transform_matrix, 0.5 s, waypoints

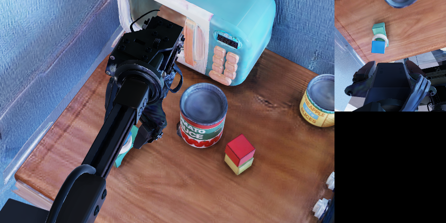R 326 119 139, -29 12 -95, -34 -94 -1, 52. Camera 94 -88 781, 37 24 -89, 55 -84 0
matrix: 0.894 -0.339 -0.294 0.326 -0.318 -0.941 0.118 0.119 -0.317 -0.012 -0.948 0.139; gripper: 0.052

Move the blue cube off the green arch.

matrix: 0.850 -0.393 -0.351 0.326 -0.362 -0.919 0.153 0.148 -0.383 -0.002 -0.924 0.126
